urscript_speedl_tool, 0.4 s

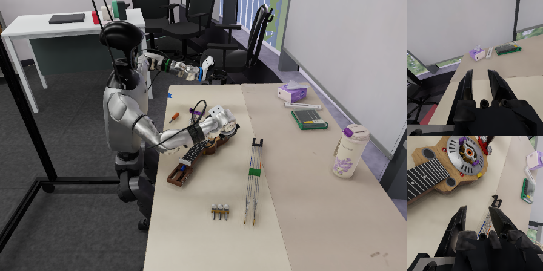R 94 651 898, 15 79 60, 84 -42 34, 42. L 97 590 1296, 97 14 21, 16 29 -94, 28. Camera 768, 0 59 81, 100 0 0

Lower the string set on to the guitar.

speedl(in_tool([-0.111, -0.014, -0.079, 0.19, -0.60, -0.38]), a=5) # right
rq_move(123) # right
speedl(in_tool([-0.001, 0.001, -0.001, 0.00, 0.00, 0.01]), a=5) # left
rq_move(167) # left
